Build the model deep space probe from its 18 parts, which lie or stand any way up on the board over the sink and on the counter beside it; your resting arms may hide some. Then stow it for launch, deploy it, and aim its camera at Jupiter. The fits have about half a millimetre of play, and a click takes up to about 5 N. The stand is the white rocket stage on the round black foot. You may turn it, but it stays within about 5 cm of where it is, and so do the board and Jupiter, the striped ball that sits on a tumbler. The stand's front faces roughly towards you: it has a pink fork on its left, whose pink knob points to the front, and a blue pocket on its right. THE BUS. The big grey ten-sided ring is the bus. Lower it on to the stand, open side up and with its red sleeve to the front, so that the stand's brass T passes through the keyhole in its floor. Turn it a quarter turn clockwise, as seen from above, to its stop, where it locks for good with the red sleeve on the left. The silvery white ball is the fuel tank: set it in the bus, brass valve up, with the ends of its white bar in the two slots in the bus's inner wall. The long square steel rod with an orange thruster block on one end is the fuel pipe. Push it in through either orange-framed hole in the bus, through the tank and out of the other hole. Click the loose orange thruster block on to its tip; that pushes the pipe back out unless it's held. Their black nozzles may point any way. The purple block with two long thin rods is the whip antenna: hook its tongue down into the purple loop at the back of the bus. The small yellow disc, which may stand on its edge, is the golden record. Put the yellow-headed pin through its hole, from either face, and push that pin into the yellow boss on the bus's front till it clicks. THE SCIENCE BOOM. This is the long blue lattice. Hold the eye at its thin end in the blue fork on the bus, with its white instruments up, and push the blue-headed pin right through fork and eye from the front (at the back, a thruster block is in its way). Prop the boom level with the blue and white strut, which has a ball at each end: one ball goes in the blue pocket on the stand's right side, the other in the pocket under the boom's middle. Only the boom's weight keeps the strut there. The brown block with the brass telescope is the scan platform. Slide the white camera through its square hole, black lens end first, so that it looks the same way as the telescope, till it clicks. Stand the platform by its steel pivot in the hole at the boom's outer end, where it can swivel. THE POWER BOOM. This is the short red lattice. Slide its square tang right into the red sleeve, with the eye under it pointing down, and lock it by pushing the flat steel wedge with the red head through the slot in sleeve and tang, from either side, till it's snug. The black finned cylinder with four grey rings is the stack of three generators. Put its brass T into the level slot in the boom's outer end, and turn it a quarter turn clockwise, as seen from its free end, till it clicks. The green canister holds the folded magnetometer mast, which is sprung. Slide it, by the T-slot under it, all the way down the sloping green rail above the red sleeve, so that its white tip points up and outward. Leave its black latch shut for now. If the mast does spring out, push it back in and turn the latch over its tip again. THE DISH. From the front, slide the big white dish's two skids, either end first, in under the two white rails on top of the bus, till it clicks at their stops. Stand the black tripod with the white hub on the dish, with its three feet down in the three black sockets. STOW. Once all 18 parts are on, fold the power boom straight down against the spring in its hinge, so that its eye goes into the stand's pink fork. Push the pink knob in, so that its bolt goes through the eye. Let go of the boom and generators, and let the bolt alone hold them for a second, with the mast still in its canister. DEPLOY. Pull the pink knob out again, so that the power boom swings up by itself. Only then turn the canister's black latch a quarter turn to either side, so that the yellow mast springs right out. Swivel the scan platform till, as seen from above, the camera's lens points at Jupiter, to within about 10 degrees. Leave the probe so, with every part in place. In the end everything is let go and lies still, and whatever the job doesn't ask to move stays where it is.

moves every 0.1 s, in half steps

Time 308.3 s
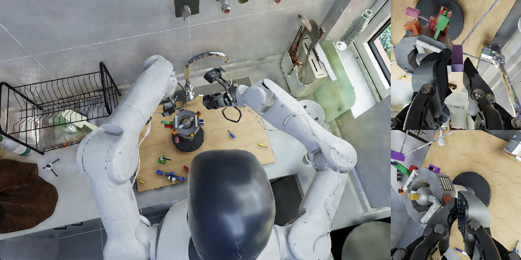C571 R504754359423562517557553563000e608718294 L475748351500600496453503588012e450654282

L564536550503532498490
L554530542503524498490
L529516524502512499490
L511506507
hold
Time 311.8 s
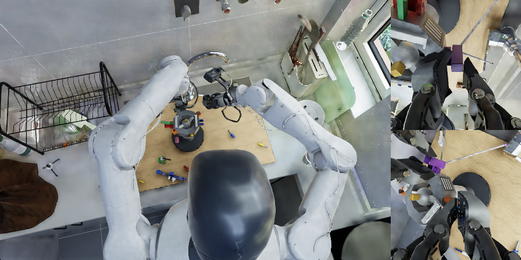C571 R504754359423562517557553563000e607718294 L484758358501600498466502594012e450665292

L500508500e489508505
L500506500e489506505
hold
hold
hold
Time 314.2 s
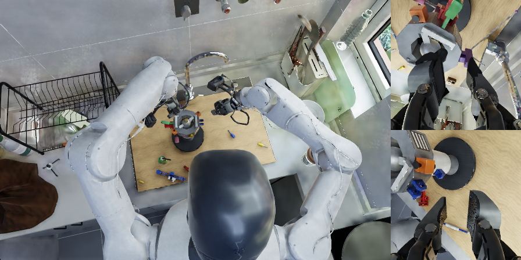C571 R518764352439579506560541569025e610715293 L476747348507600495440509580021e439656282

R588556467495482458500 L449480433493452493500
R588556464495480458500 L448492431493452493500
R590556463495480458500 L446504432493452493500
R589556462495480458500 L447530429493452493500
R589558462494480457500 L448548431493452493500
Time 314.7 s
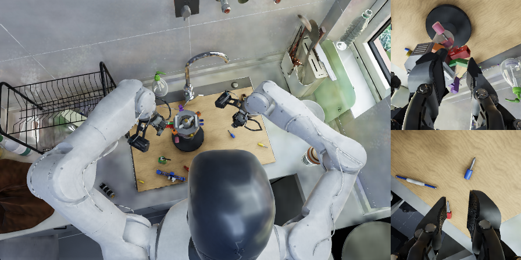C571 R541778343473596495558521579025e611711292 L463750331517598494413518545021e425650269

R589558462494480457500 L449566428490452492500
R587556463495480458500e497470502 L451572432490454492500
R585554462495480458500e492466502 L452574433491456494500e461510475
R587552465495480458500 L453572435493456493500e462512476
R570544469495484465500 L461560444494464494500
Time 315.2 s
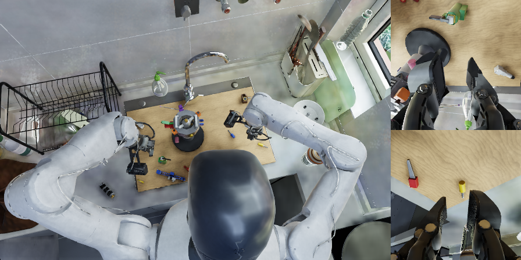C571 R563792334511599490549504587025e610707292 L451768315526597497404526506021e414652262

R556536473497488472500 L470548455492472495500
R530520484498492485500e489480505 L484524477496486498500
R509508492497496495500e490478504 L493506493
R504496502
hold
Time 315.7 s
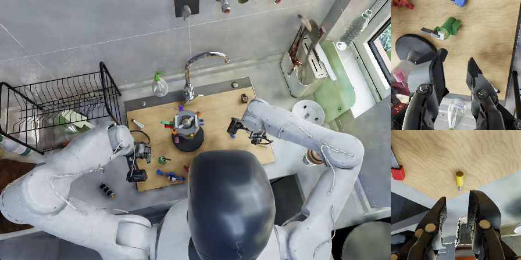C571 R568795331521597489544500590025e609705293 L448773311528596497404528496021e410654261

hold
hold
R511526498
R518552498499496498500
R519560493
R514552492e488498507
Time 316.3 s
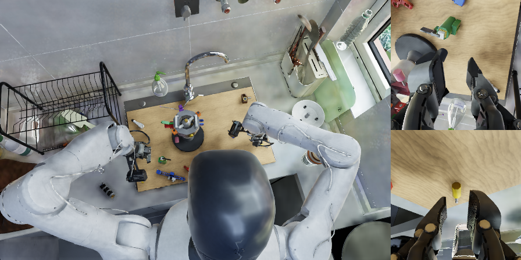C571 R571804331522597489543501590025e609707293 L448772311528596497404528496021e410654260

R510538494e484486508
R511522498
R504510500
hold
hold
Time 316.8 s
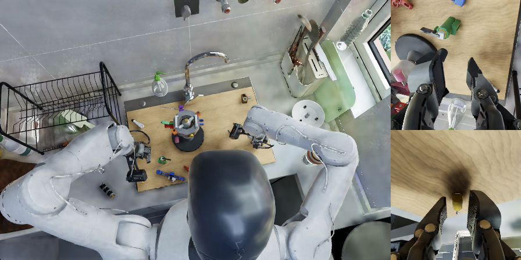C571 R572808330522597489543501590025e607706294 L448772311528596497404528496021e410654260

hold
R500502500500500500475
R500500500500500500475
R501500502500500500486
R501500502500500500489
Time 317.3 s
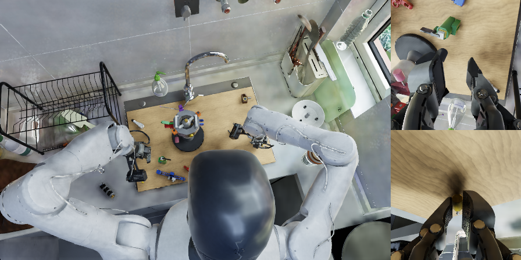C571 R572808330522597489543501590011e607706294 L448772311528596497404528496021e410654260

R500500500500500500489
R500500500500500500489
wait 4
R500488500
R500474500
R498456501
R498446501e500452493
R498464501e497460495
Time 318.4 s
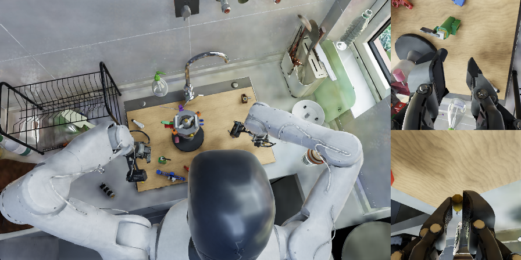C571 R572801330522597488543501590011e607701293 L448772311528596497404528496021e410654261

R500486504
hold
hold
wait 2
L491510496493490500500
L482518494486480497500
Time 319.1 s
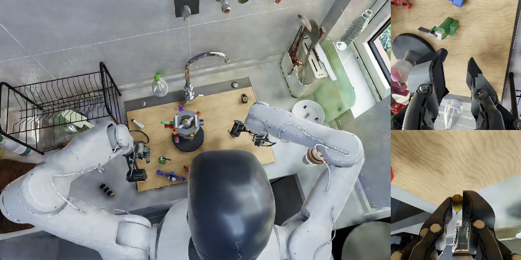C571 R572800330522597489543501590011e607699293 L446773311528596496404528491021e410655261

L475528490478470495500
L469532488474466495500
L473532486475468494500
L474530485477468493500
L477528481475470494500
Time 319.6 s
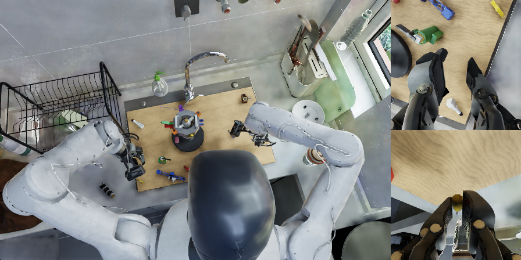C571 R572800330522597489543501590011e607699293 L439781307536592484413527459021e406661267

L477526481476472496500
L478526480477470493500
L479528478474468492500
L478528476474468492500
L481526477474468492500
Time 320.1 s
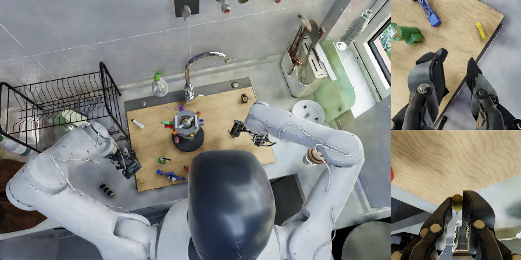C571 R572800330522597489543501590011e607699293 L433787302547585476430519431021e402669270

L482522478476470491500
L482522478477472493500
L481522477474468492500
L480522475473464491500
L481520477476468491500
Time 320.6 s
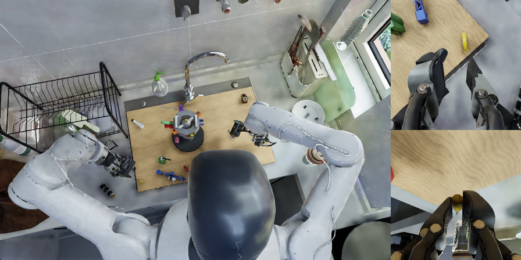C571 R572800330522597489543501590011e607699293 L429792296560575473453505412021e398676272

L485518479481476493500
L492510491491488496500e498512508
L498504497e504502507
hold
hold
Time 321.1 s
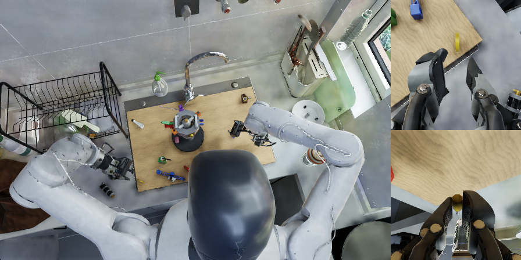C571 R572800330522597489543501590011e607699293 L427794294564572473461501408021e397680273

hold
L518520491
L534540483498500497500
L541542479
L536538482
L528524488
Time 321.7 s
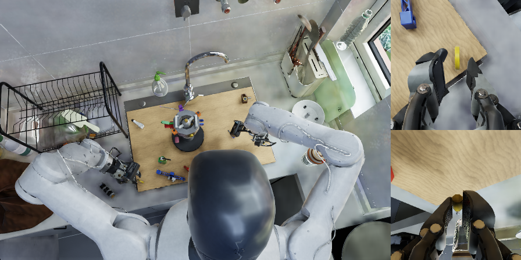C571 R572800330522597489543501590011e607699293 L434802290565571472461500408021e397684275

L520516490
L511508495
L506502499
hold
hold
hold
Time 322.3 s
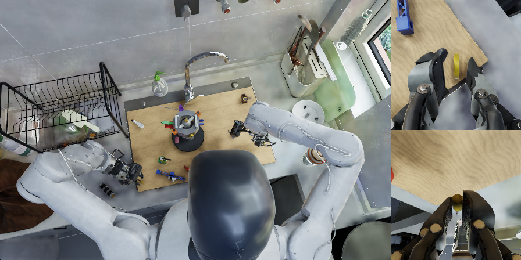C571 R572800330522597489543501590011e607699293 L436804289565571472460500408021e397686276

L503500501502500499480
L502500499502500499480
L502500499500500500491
hold
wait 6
L500486500
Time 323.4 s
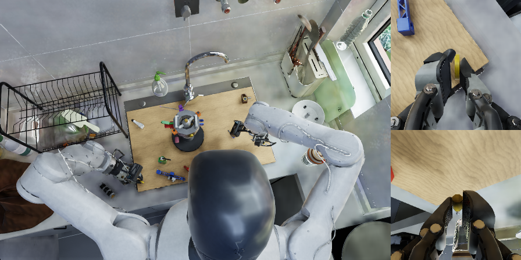C571 R572800330522597489543501590011e607699293 L436803289565571473461501408005e397685275

L500474500
L498460501
L497450499
L498466501
L498488501
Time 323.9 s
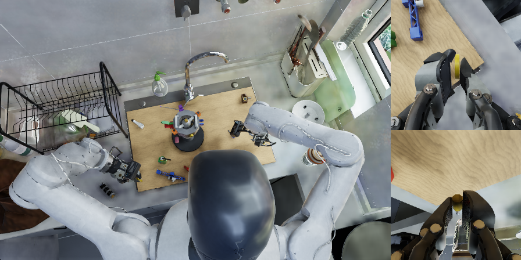C571 R572800330522597489543501590011e607699293 L436795290565571473461501408005e397679271

hold
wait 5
L509480506502496487497
L519458512506490475496
L523440521510484466496
L529426524510480459497
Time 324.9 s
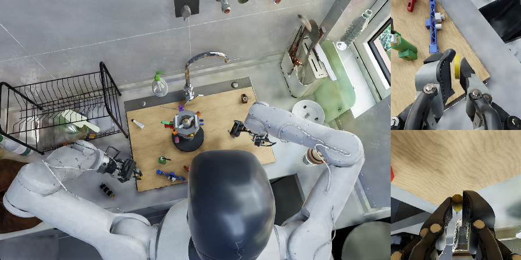C571 R572800330522597489543501590011e607699293 L441785292580557481469511406005e393679266

L531420528510478456497
L531416528511478453497
L532416525511478453496
L532416525511478453496
L534416524511480453496
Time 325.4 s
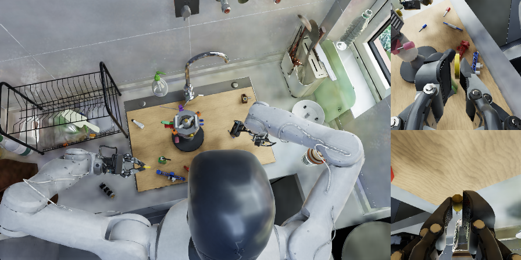C571 R572800330522597489543501590011e607699293 L449763298598519502496528404005e386684254

L534416524511480453497
L533416522511478453497e474546450
L533414522510478452497e476552449
L532412525512480450497
L531412523513480452496
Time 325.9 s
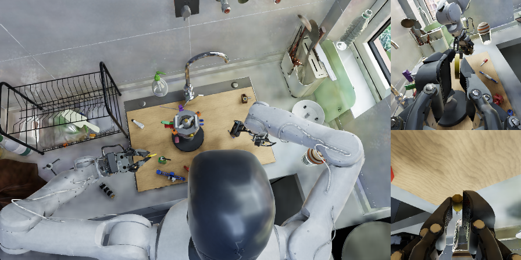C571 R572800330522597489543501590011e607699293 L458742304595475520528532409005e381697243

L531412523510480452497
L533412522510480452497
L531414523511480453497
L530412522511480453497
L522424517510482459496
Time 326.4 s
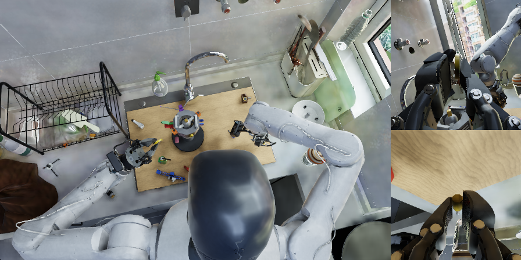C571 R572800330522597489543501590011e607699293 L466722310575441531553523418005e380719233

L517436513510486466497
L508466509505492481497
L502488503503498493497
hold
hold
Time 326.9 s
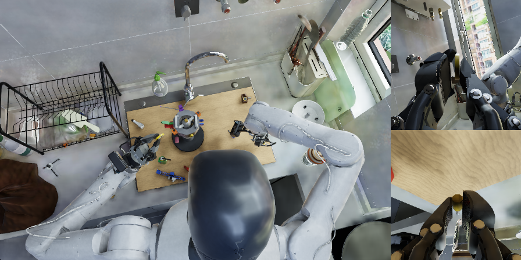C571 R572800330522597489543501590011e607699293 L469714311563429532561519423005e384731231

hold
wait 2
R483486496507490507490
R467470492514482515490
R451452486519474523490
R441442485522468529490
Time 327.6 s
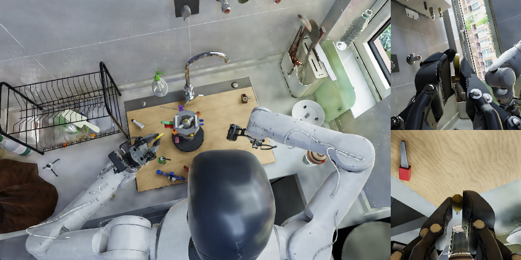C571 R564794328511599502529495596011e613695289 L469714312563429532561519423005e384731231

R435436482523464530490e547468454
R432434481525464529490e546476453
R434434480525464529490
R434436480524464532490
R434436480526464531490
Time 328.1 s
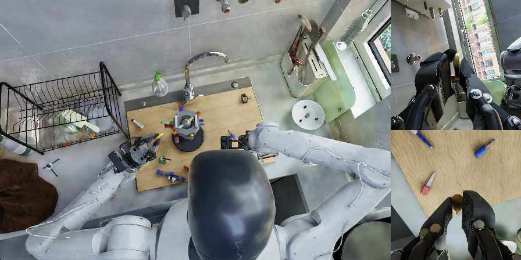C571 R546778324479595522499477597011e624691278 L469714312563429532561519423005e384731231

R434434480526466531490
R434434480524466532490
R435436482523464530490
R435436482525464529490
R434436480525466529490
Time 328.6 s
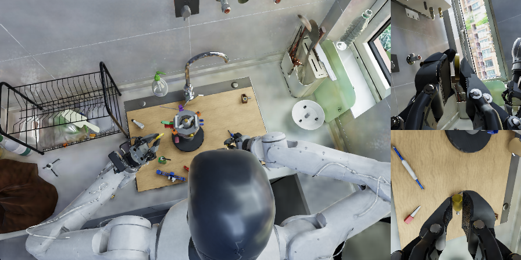C571 R527762319446579529477452585011e631694269 L469714312563429532561519423005e384731231

R435438479523466530490e517530482
R435438479523464530490e514532489
R435440479523466530490
R435440479523466530490
R435440479523464530490
